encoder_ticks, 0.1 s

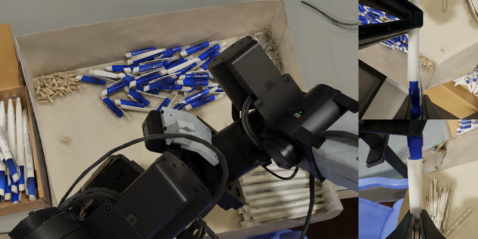R joints 29 98 63 -30 -58 -33, 245 -31 145, -22 84 -49, 91 -1 -42, 8. L joints -61 102 95 -63 -27 87, 262 18 204, 55 -5 -83, -50 79 -37, 11. Camera 122 -28 856, 29 -6 -96, -20 -98 0
2380,3165,2765,1704,1392,1676,8,1353,3210,3130,1331,1738,3034,11

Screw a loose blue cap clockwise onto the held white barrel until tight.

2381,3163,2768,1714,1392,1663,0,1356,3205,3128,1332,1745,3040,0
